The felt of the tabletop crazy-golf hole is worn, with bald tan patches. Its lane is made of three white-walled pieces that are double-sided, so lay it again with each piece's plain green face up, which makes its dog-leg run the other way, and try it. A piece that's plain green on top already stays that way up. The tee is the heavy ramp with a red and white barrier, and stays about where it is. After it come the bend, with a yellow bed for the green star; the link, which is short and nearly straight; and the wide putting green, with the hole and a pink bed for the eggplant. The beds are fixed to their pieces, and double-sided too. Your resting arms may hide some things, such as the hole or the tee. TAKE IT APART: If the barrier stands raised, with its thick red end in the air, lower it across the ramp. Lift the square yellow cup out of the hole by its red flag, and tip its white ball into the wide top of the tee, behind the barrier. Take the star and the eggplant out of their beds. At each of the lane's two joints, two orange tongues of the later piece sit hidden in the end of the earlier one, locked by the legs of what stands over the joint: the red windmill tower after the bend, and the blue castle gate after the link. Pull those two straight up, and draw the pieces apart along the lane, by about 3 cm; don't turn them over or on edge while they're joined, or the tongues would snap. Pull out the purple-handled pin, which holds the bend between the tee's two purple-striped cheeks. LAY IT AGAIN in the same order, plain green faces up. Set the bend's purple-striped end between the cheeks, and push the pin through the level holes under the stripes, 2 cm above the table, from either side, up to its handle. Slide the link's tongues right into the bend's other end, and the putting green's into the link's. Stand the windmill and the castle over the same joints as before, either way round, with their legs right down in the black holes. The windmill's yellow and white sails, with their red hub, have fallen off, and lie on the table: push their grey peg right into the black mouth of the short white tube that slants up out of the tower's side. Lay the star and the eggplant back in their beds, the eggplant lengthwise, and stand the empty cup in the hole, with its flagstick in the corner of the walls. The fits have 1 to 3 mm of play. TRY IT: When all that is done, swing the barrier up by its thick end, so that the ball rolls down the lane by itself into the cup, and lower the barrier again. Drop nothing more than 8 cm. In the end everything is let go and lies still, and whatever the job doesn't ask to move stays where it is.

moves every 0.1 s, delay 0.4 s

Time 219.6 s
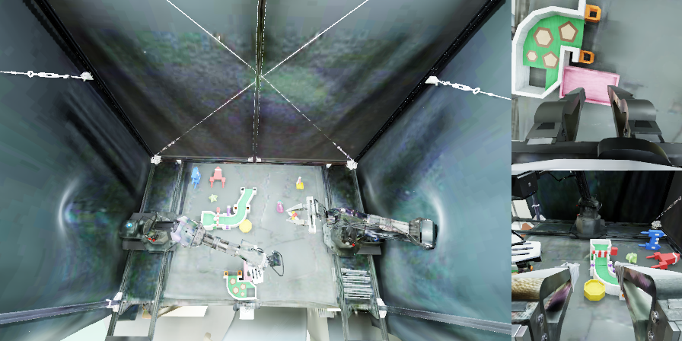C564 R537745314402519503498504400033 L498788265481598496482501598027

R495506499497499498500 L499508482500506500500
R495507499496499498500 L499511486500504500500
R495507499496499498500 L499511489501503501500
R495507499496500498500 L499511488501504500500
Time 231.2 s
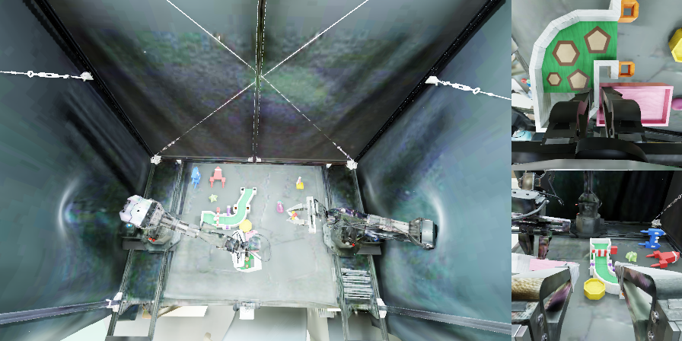C564 R537745315402520504497504400033 L498774282552585491495513599007

R467505496496500500500 L502481535503500478495
R467510497495500499500 L502482534504500478495
R467512499495501499500 L502483533504499478495
R475508499496500500500 L501489522503499486495
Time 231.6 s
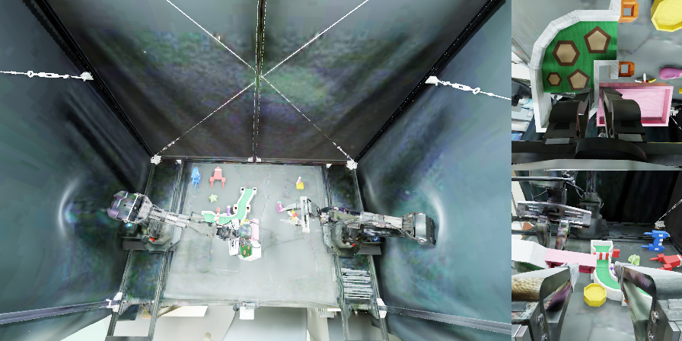C564 R530746315402520502499504400033 L499767293573568492499513599007

R484505498496500500500 L500491520503499488495
R490502498 L500491518503499488495
R492502498 L500492520503499488495
R493502498 L500494516502498491495
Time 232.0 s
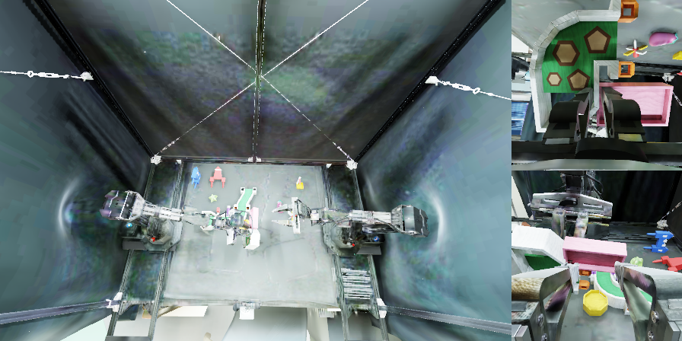C564 R521749315402521502498503400033 L500760304588548494503508600007

R493502498 L500496513502499493495
R493502498 L500497511502499493495
R493502498 L500496512502499493495
R493502498 L499498512501499495495
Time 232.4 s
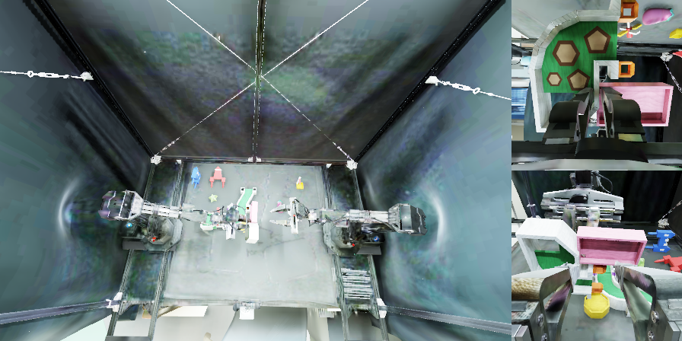C564 R520749315402521503498502400033 L500757309594535495503504600007

R493502499 L499500511501499496495
R493502498 L499500511501499495495
R493502498 L499500510501499495495
R493502498 L500501507500499497495
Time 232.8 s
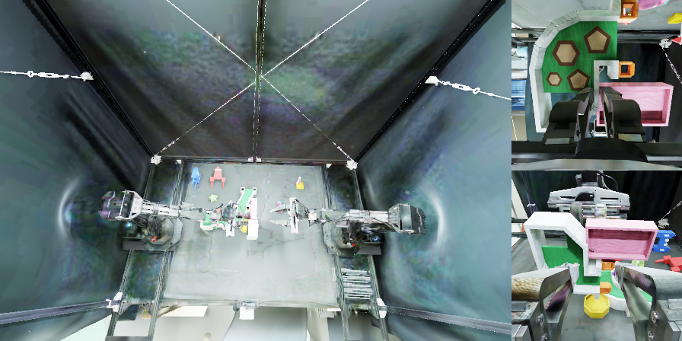C564 R520749315402521503498502400033 L500754312596527496503501600007

R493501498 L500505505
R493502498 L500506504
R493502498 L499507503
R493502499 L499507504
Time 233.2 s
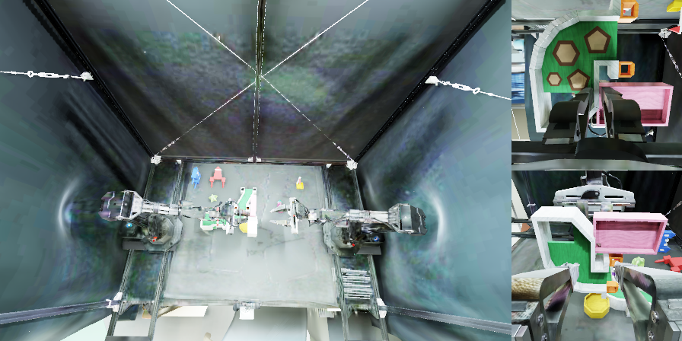C564 R520749315402521503498502400033 L500752314598521497503500600007

R493502499 L500506504
R493502498 L500506504
R493501498 L500506504
R493501498 L500506504
R493501498 L500505504
R493502498 L500506504
R493502499 L500506504
R493502498 L500507504
R493501498 L500505504
R493502498 L500506504
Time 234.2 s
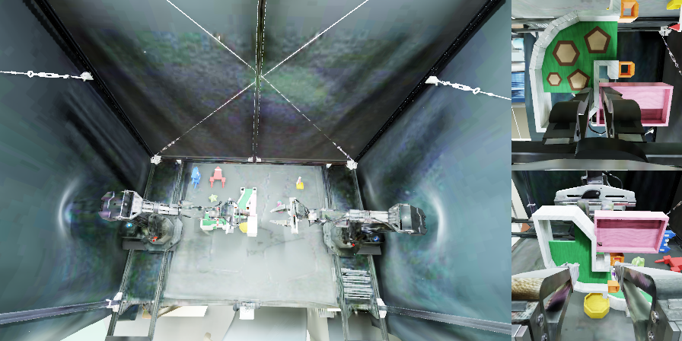C564 R520749315402521503498502400033 L500752314598520497503499600007

R493502498 L500506504
R493502498 L500506504
R493502499 L500506504
R493502499 L500506504
R493502498 L500507504
R493502498 L500506504
R493502498 L500506504
R493502498 L500507504
R493502498 L500505504
R493502498 L500505504
R490502498 L500506504
R487503497 L500506504
R486502497 L500505503
R486501497498500500500 L500506503
R487501497 L500506502
R487501497 L500506502
R487503498498501500500 L500506502
R487502498 L500506502
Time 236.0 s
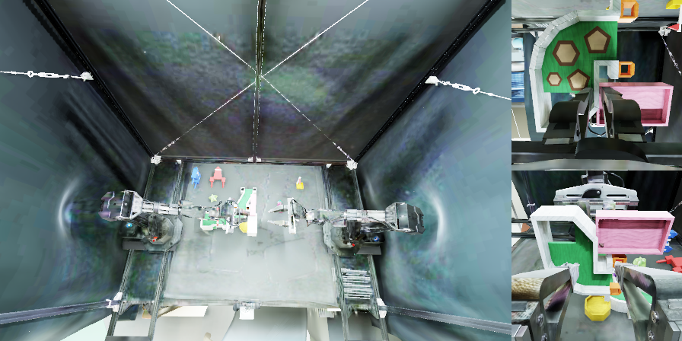C564 R517750315402521502498501400033 L500752315598520497503499600007

R489502497 L500506502
R489501498 L500505502
R488502498 L500506503
R487502499 L500504502
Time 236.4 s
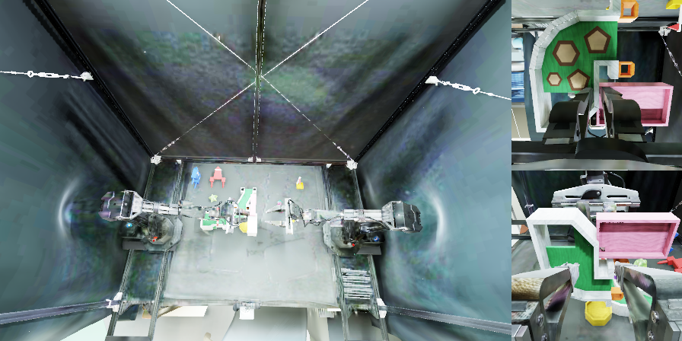C564 R514750314402521503497501400033 L500752315598520497503500600007

R487502498 L500504502
R488502498 L500503501
R488502498 L500503501
R487501498 L500503501
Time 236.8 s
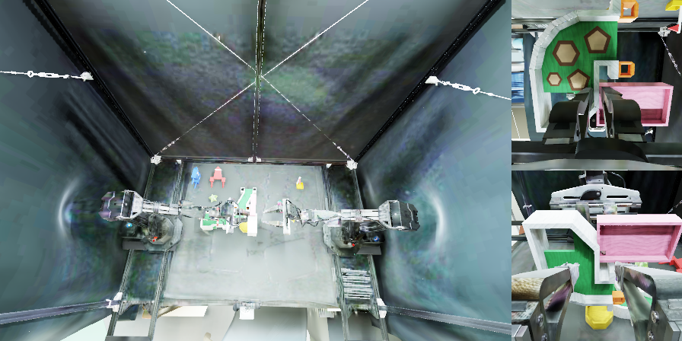C564 R512751314402522504496500400033 L500752315598520497503500600007

R487502498 L500504501
R487503498 L500504501
R488502498 L500502501
R488502498 L500503501
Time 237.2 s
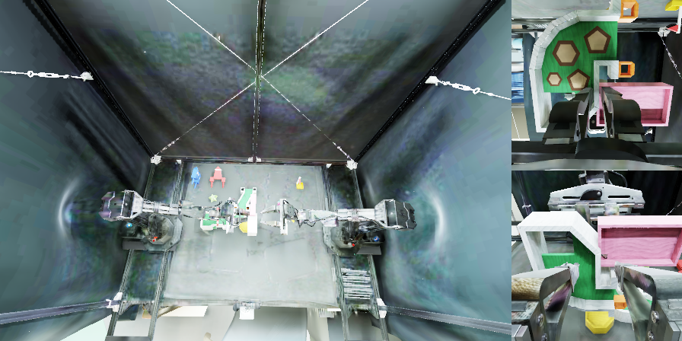C564 R509752314402522504496500400033 L500752315598520497503500600007

R488501498 L500503501
R488502498 L500503501
R487502498 L500503501
R490502498 L500503502
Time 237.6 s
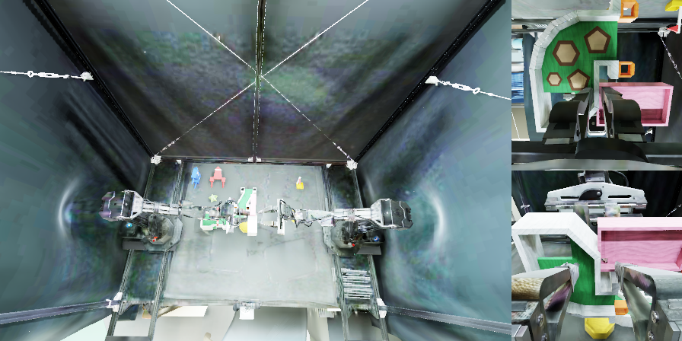C564 R506753315402522504496500400033 L500753315598520497503500600007

R493501498 L500503501
R495500498 L500503501
R495500497 L500503501
R495500498 L500502501
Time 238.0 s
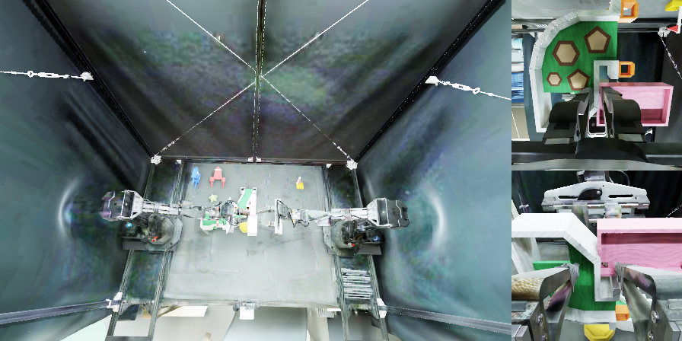C564 R503753315403522504496500400033 L500753315598520497503500600007

R496499498 L500503501
R496500498 L500502501
R496500498 L500503501
R496500498 L500504501
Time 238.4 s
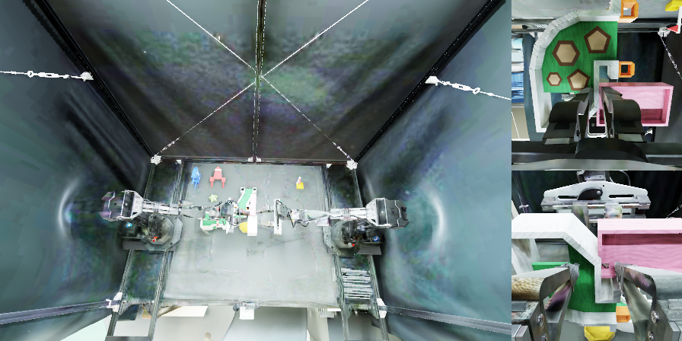C564 R503753315402522504496500400033 L500753315598520497503500600007

R496499498 L500503501
R496499498 L500503501
R497500499 L500503501
R497501499 L500503501
R497500499 L500503501
R497500499 L500503501
R497500499 L500503501
R497500499 L500503501
R498501499 L500504502
L500503501
R499498499 L500502501
R499498499
hold
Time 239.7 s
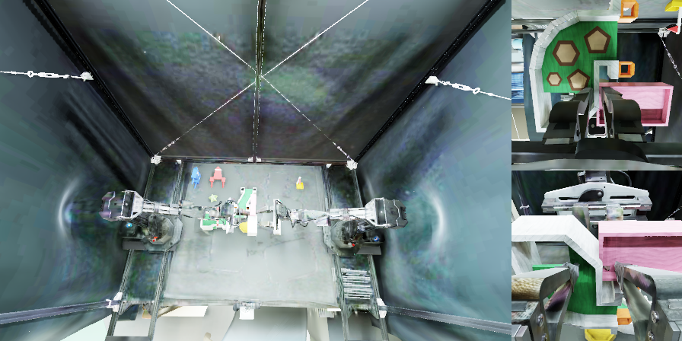C564 R502754315402522503497499400033 L500753315598521497503500600007

R500500500
R500500500
hold
R501501499
R502500500
R503500500
R503500500
R503501501
R502501501
R503501501
R505501503
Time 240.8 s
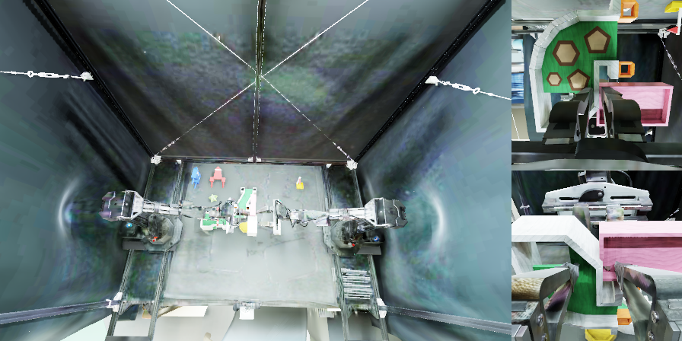C564 R502754314402521503497499400033 L500753315598521497503500600007

R507502505
R509501507
R509502508501501500500
R507503508
R505503505
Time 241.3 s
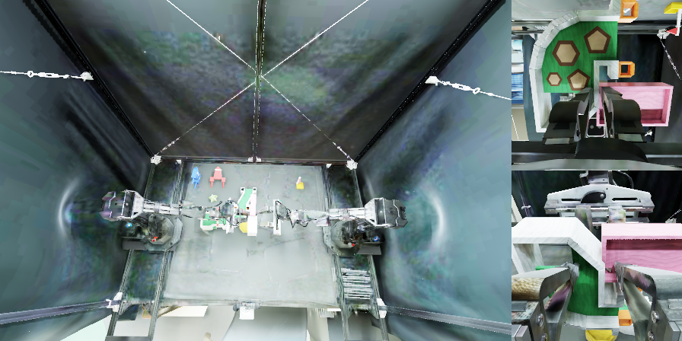C564 R502754314402521502498500400033 L500754315598521498503500600007

R504503504 L500498499
R504502504
R504503504
R504503504
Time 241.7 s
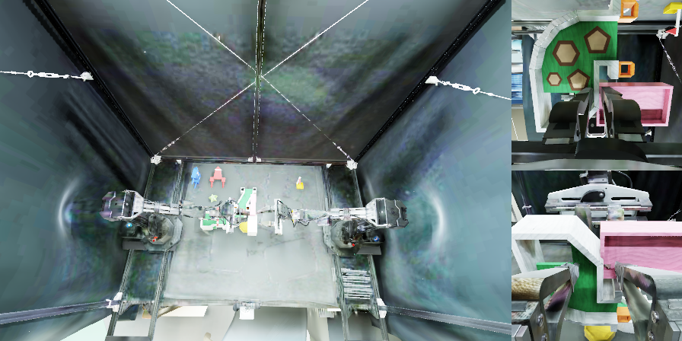C564 R503754315402521502498500400033 L500754316598521498502500600007

R504503504
R504504504
R503503504
R504504504
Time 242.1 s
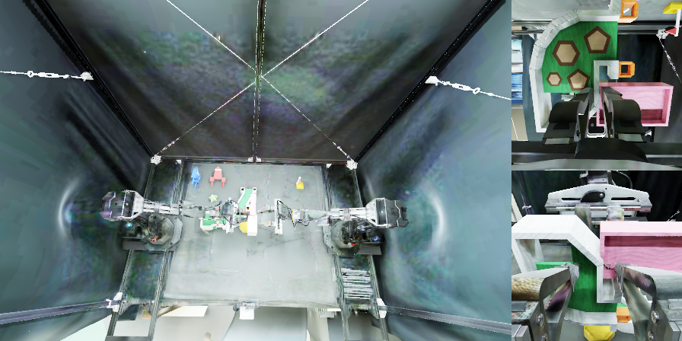C564 R503754315402520502498500400033 L500754316598521498502500600007

R504503504
R504504504
R504504504
R504504504
R503501504
R502500503
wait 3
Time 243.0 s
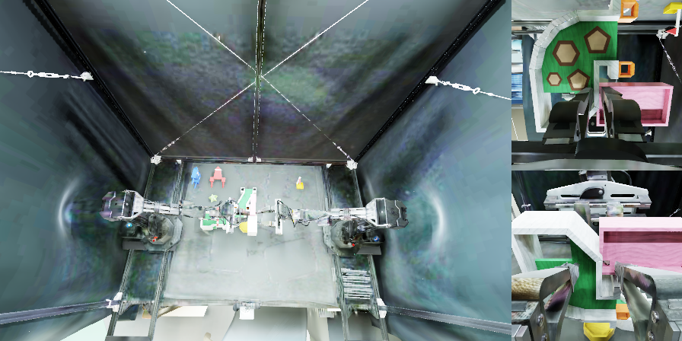C564 R504755315402521502498500400033 L500754316598521498502500600007

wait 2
R498498500
R495496499
R495496499
R496496499
R497497499
R497497499
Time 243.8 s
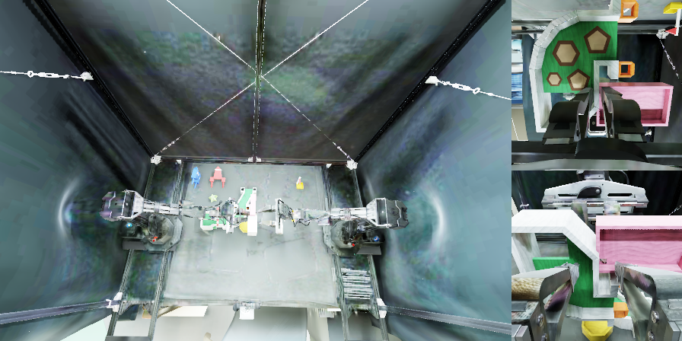C564 R504755316402521503497500400033 L500754316598521498502500600007

R498498499
R497497499
R497497498
R497497498
R497497499
R497497499
R497497499
R497497498
R497497499
R497497499
R497497499
R497497499
R497497499
R497497499
R497497498
R497497499
R497497498
R497497498
R497497498
R497497499
R497497499
R497497499
R497497498
R497497499
R496495497499499502500
R495494496
R495495496
R496497498
R496497498
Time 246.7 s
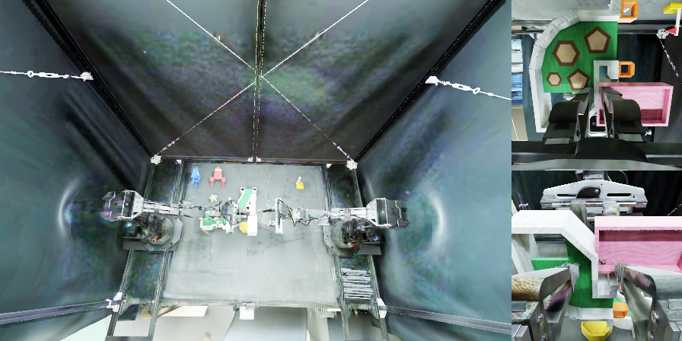C564 R504754316402521503497500400033 L500753316598521498502500600007

R496497498
R496497497
R496497498
R496497498
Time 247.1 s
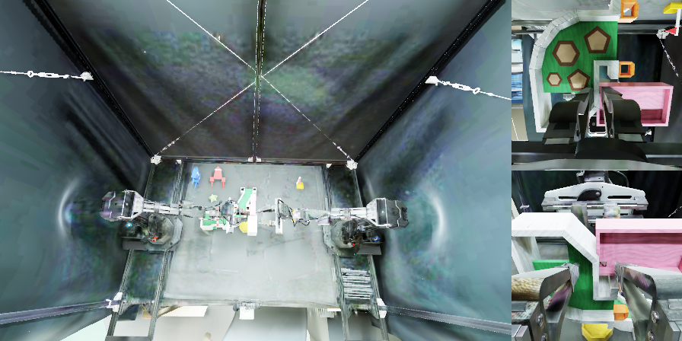C564 R504754316402521503497500400033 L500753316598521498502500600007

R496497498
R497498498
R497497498
R497498499
R497498499
R497499499
R498499499
R498500499
R498499499
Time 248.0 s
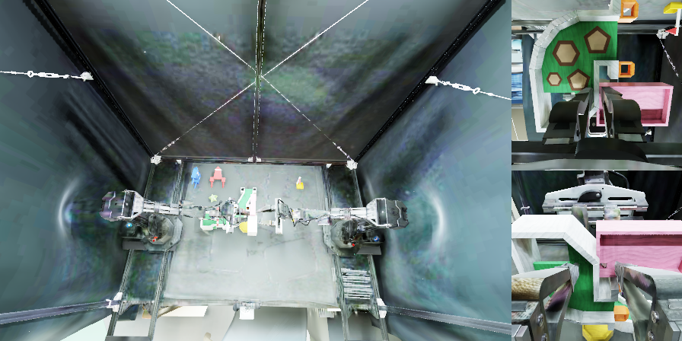C564 R504754316402520503497500400033 L500753316598521498502500600007

R498500499
R498499499
R498500498
R498500499
R498500499
R498499499
R498500499
R498499499
R498500500
R498500499
R498499499
R497499499500500500466
R496499499500500500466
R496499499500500500480
R496500499500500500492
R496500499500500500492
R496500499500500500492
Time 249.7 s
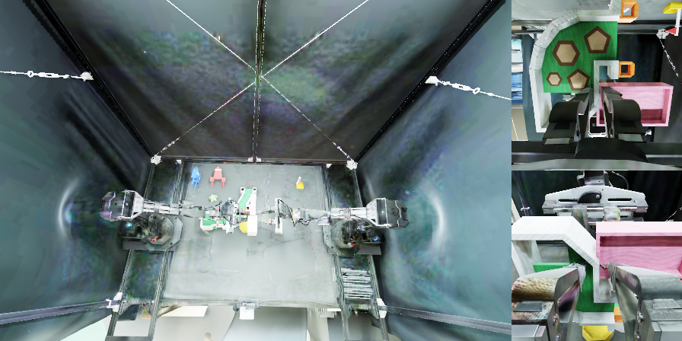C564 R504753316402520503497500400014 L500753316598521498502500600007

R496499498
R496500499
R497501498
R496499498
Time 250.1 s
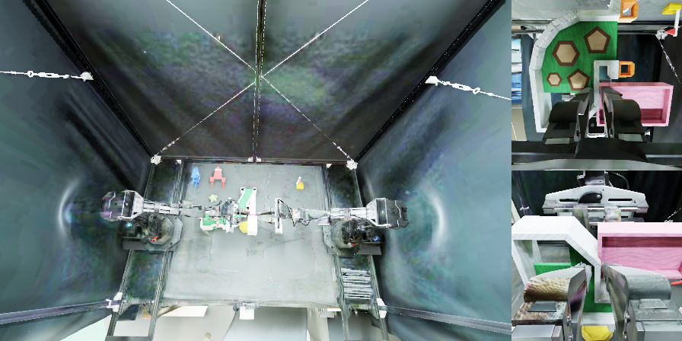C564 R504753316402520503497500400008 L500754316598521498502501600007

R496500498
R496500498
R496500498
R496500498
R496500498499499500514
R497499498499499500510
R497499498499499500507
R497499499
R497499499
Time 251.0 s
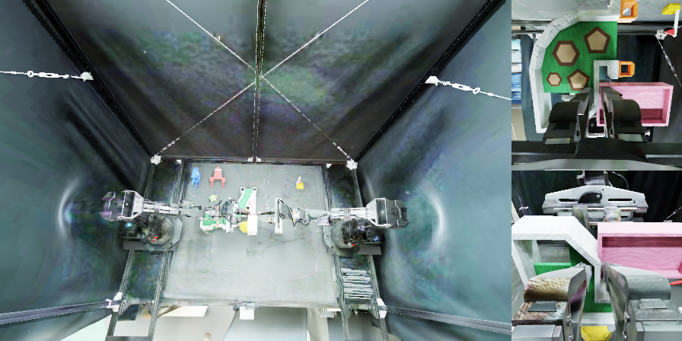C564 R504753316402520503497500400009 L500754316598521498502500600006

R497500499
R498502500
R499504501500501500500
R500505501
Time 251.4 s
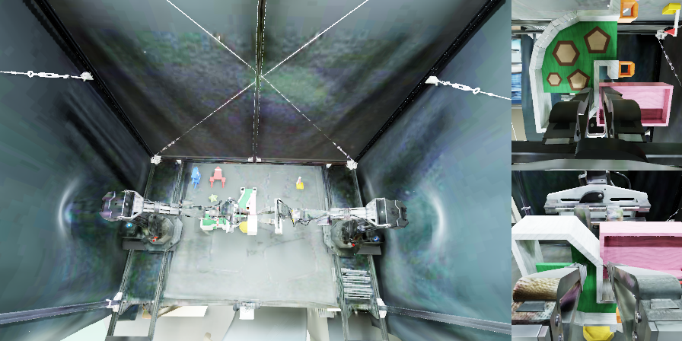C564 R503753315402520502498500400018 L500754316598521498502500600007

R500506500
R499504499
R499504498
R500505498
R499504499
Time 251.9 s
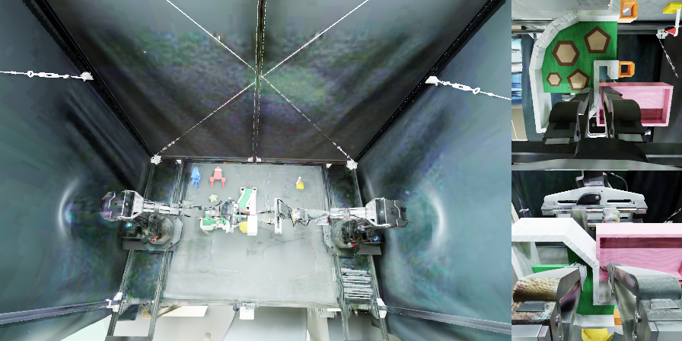C564 R503753316402519503496500400018 L500753316598521498502500600007

R500504499
R499504499
R499504499
R499504499
R499504498
R499503498
R500503499
R499502498
R500503498
R500503499
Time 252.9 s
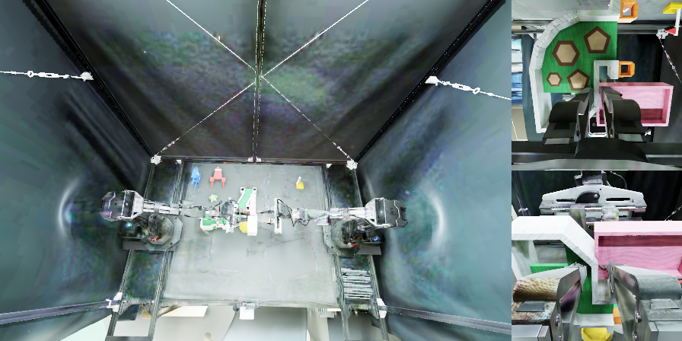C564 R503754316402519504496499400018 L500753316598521498502500600007

R500502499
R500502498
R500502499
R499502498
R499502498
R500502499
R500502498
R500503498
R500502498
R499502498
R499502498
R499502498
R500502498501499500482
R500502498501499500482
R500502500500500500492
R499501500500500500492
R500503500500500499492
R500502499
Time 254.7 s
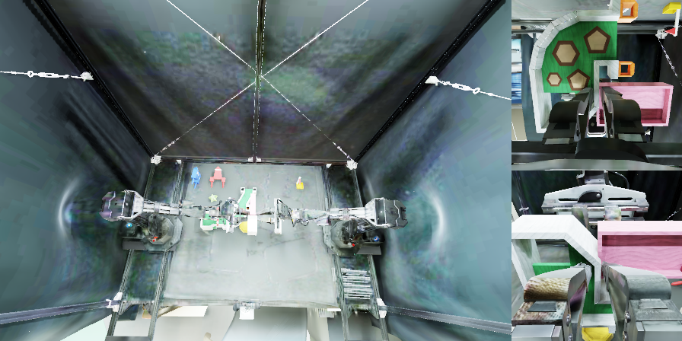C564 R503754316402520503497500400008 L500753316598521498502500600007

hold
hold
hold
hold
R500502500
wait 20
L500501500500500500521
L500501501500500500521
L501500501500500500515
R500496499 L500502501
R500496499 L493501503
R500495500 L485500504
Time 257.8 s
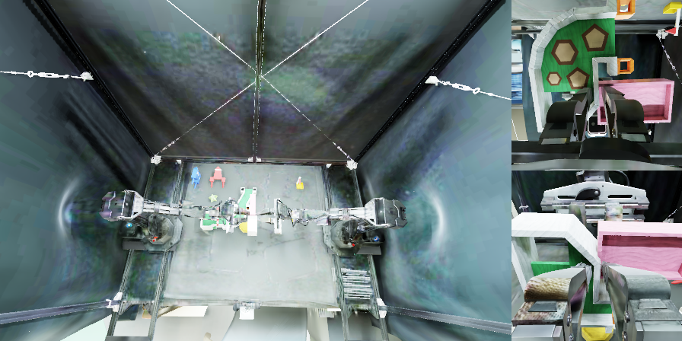C564 R503755316402521503497500400008 L500753316598521498502500600017

R507497502498501500493 L473500504499498502500
R515498506496503499493 L465499504499498503500
R514499514489508497493 L472505501495497508500
R508501522484512495493 L483513497491497514500
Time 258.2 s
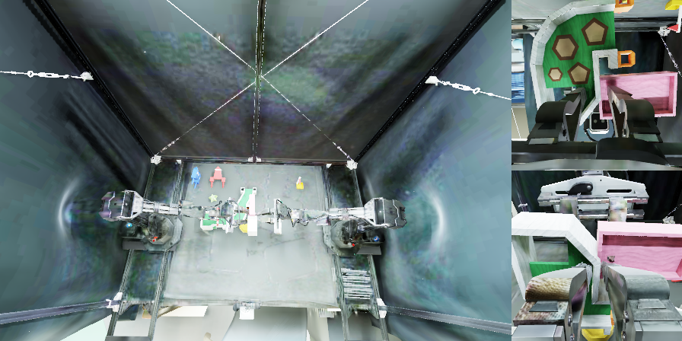C564 R503755316402521503496500400007 L499752315598520497504499600025

R504504525481515494493 L492524495489495519500
R502505525481515494493 L497526493490495520500
R500503524480515495493 L501524494491493519500
R499502525480515495493 L502525495492491520500
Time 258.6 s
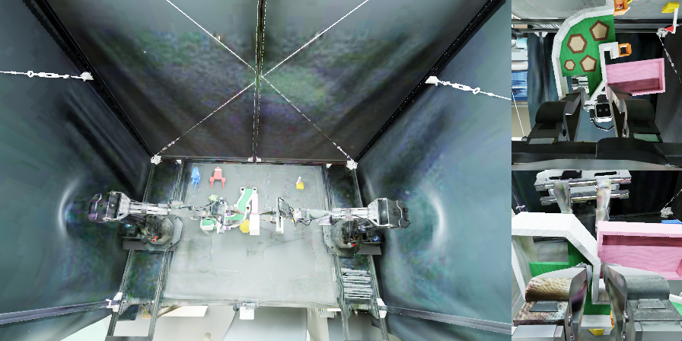C564 R506756318403525506491490401007 L490751314597523497503503600026

R500505525481515495494 L502525496492490520500
R500506524482515495494 L502525495492489520500
R500506524482516495494 L502526495494488520500
R499506523482516496494 L501526496495487520500
